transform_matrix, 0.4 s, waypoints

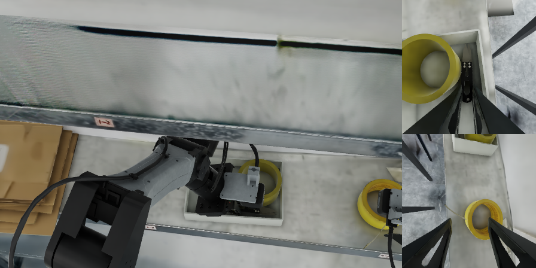R 335 -278 76, 27 49 -83, 96 -9 26, 64. L 360 15 26, -1 -52 -85, -99 9 -5, 20. Camera -5 10 899, 52 9 -85, 10 -99 -5
right matrix: -0.048 0.962 0.270 0.335 0.866 -0.094 0.491 -0.278 0.498 0.257 -0.828 0.076; gripper: 0.064
left matrix: -0.106 -0.994 -0.006 0.360 -0.849 0.093 -0.521 0.015 0.518 -0.050 -0.854 0.026; gripper: 0.020

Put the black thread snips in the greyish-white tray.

right matrix: -0.047 0.962 0.269 0.335 0.865 -0.095 0.492 -0.278 0.499 0.256 -0.828 0.076
left matrix: -0.101 -0.995 -0.007 0.358 -0.855 0.090 -0.510 0.018 0.508 -0.046 -0.860 0.023; gripper: 0.014
